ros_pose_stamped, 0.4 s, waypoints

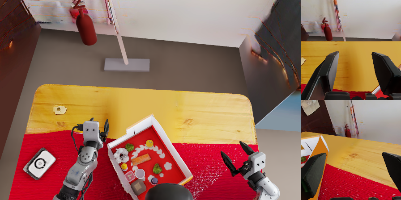R 287 -227 197, 83 52 -17, 49 -85 -20, 82. L 364 251 199, 94 -5 -33, -5 -100 0, 48. Camera 40 56 1070, 43 2 -90, 5 -100 1
right_pose: {position: {x: 0.2869, y: -0.2270, z: 0.1972}, orientation: {x: -0.752, y: -0.135, z: -0.599, w: 0.242}}
right_gripper: {position: 0.0818}
left_pose: {position: {x: 0.3638, y: 0.2513, z: 0.1988}, orientation: {x: 0.814, y: -0.019, z: 0.580, w: 0.015}}
left_gripper: {position: 0.0479}

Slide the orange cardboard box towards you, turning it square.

right_pose: {position: {x: 0.3607, y: -0.0924, z: 0.2112}, orientation: {x: -0.733, y: -0.141, z: -0.534, w: 0.398}}
left_pose: {position: {x: 0.3638, y: 0.2514, z: 0.1989}, orientation: {x: 0.814, y: -0.019, z: 0.580, w: 0.015}}
left_gripper: {position: 0.0486}
